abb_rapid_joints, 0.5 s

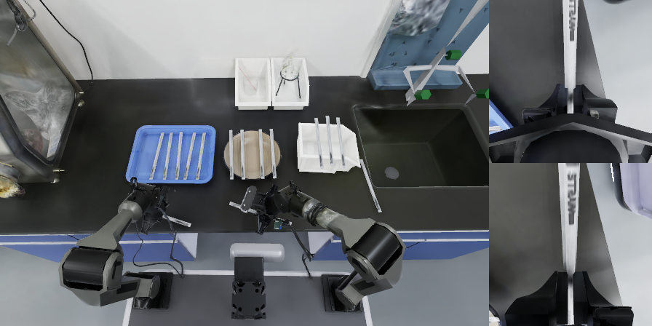R joints 42 95 -53 15 35 -41, 235 -42 67, 14 31 -94, -95 32 -4, 4. L joints -5 84 -39 8 48 -83, 229 301 55, 7 12 -99, -95 30 -4, 6. Camera -82 -7 970, 49 2 -87, 1 -100 -1
T_ROB_R: MoveAbsJ [41.8,95.4,-53.2,15.4,35.5,-40.8], vmax, fine, tool0;
T_ROB_R: g_MoveTo 4.0;
T_ROB_L: MoveAbsJ [-5.0,83.9,-39.2,8.4,47.8,-83.4], vmax, fine, tool0;
T_ROB_L: g_MoveTo 6.0;

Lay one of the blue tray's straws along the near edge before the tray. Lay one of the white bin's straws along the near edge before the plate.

T_ROB_R: MoveAbsJ [44.5,101.6,-52.6,22.8,34.7,-60.2], vmax, fine, tool0;
T_ROB_R: g_MoveTo 0.0;
T_ROB_L: MoveAbsJ [-8.5,85.9,-34.0,8.9,45.2,-102.4], vmax, fine, tool0;
T_ROB_L: g_MoveTo 0.0;
